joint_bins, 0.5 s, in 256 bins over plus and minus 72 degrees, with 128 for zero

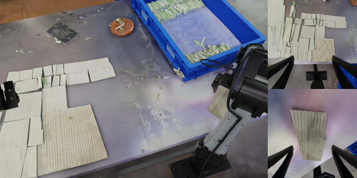R joints -46 104 67 -53 1 6, 217 -478 37, -1 0 -100, -79 -61 1, 98. L joints 12 77 97 -85 7 11, 271 289 306, 44 -3 -90, -2 -100 2, 98. Camera -109 31 813, 52 -17 -84, -31 -95 0

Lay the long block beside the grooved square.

128 131 125 134 128 128 255 128 128 128 128 128 128 255
